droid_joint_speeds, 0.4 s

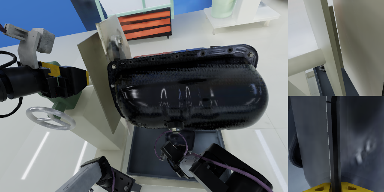R joints 65 151 78 8 26 -46, 266 82 244, 55 14 -83, 80 21 57, 7. L joints 40 57 102 -85 32 24, 188 352 842, 84 1 -54, 1 -100 -1, 94. Camera 45 29 1031, 50 40 -76, 41 -89 -20

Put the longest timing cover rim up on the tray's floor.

[-0.01, -0.35, -0.16, -0.18, 0.00, 0.01, 1.00, 0.00, 0.00, 0.00, 0.00, 0.00, 0.00, 0.00]
